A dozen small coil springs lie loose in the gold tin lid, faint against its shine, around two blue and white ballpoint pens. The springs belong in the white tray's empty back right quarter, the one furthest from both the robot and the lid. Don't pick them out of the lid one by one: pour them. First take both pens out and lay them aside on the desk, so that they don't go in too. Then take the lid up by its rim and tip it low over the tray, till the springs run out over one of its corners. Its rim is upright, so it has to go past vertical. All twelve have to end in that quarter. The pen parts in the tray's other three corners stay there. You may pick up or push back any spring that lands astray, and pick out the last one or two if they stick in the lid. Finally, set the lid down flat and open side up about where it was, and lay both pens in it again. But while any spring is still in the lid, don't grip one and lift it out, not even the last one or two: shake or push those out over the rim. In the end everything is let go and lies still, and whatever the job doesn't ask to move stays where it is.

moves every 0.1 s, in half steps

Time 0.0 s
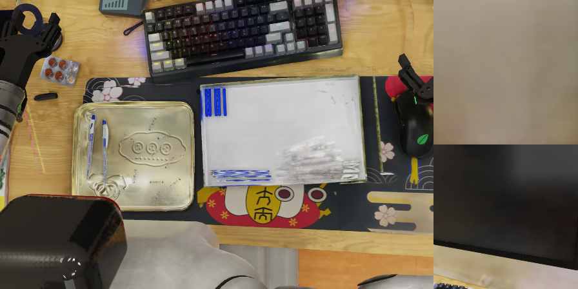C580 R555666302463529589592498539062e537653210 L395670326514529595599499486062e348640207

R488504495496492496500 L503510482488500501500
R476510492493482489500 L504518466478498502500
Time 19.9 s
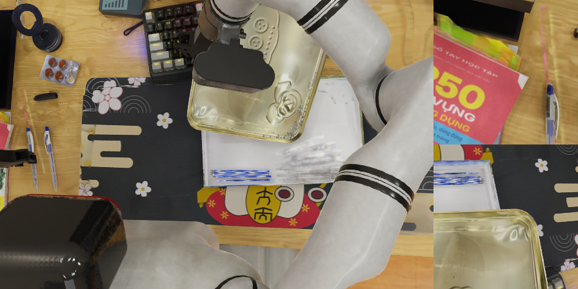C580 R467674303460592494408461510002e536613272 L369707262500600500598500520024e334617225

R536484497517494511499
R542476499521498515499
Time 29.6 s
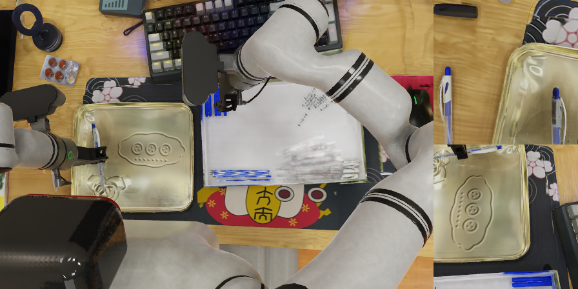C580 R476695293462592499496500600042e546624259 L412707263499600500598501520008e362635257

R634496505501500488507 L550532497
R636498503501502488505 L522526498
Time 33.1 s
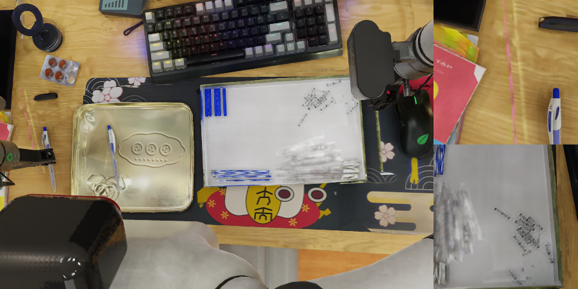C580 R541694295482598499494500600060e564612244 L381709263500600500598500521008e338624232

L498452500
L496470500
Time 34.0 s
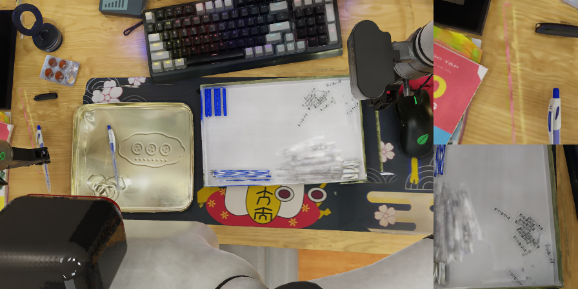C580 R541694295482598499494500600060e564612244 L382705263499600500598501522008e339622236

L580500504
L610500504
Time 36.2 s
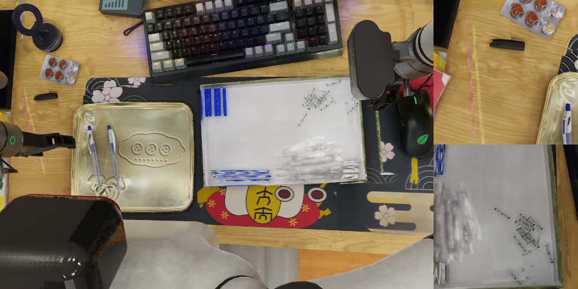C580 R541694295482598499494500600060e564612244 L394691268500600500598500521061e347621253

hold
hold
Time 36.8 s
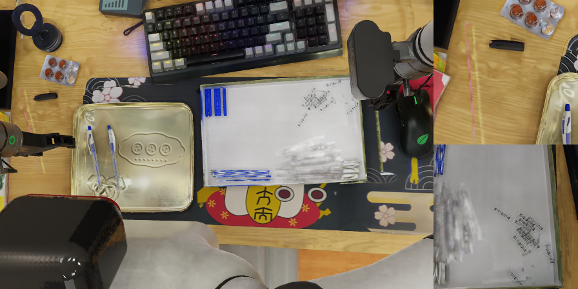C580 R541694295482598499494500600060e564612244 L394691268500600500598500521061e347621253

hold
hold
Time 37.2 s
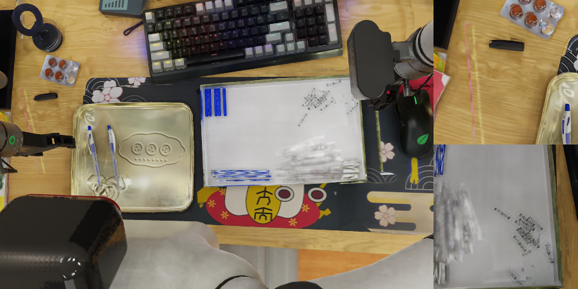C580 R541694295482598499494500600060e564612244 L394691268500600500598500521061e347621253

hold
hold
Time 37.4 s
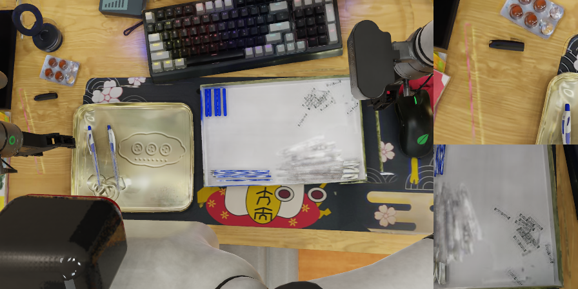C580 R541694295482598499494500600060e564612244 L394691268500600500598500521061e347621253

done
